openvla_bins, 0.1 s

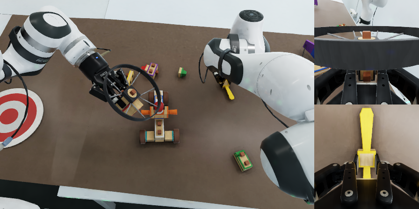R 277 -88 1015, 0 49 87, 96 -23 13, 31. L -95 -10 742, 67 74 4, -51 50 -70, 32. Camera 859, -1 -49 -87

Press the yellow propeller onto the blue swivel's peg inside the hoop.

127 127 126 128 128 128 1 128 128 128 128 128 128 1
